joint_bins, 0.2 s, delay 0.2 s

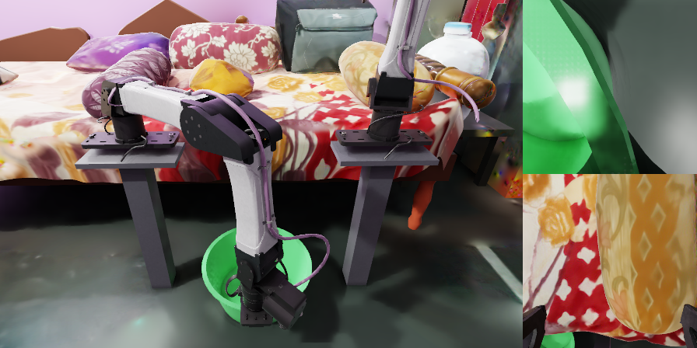R joints -13 75 91 -79 -6 -10, 276 -327 721, 45 0 -89, -2 -100 -1, 90. L joints -130 179 95 -16 -12 -41, -183 6 90, 27 -1 -96, -96 1 -27, 6. Camera -632 1 729, 86 -1 -51, -2 -100 0

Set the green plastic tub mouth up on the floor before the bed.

128 128 128 128 128 128 255 137 124 112 143 127 137 60
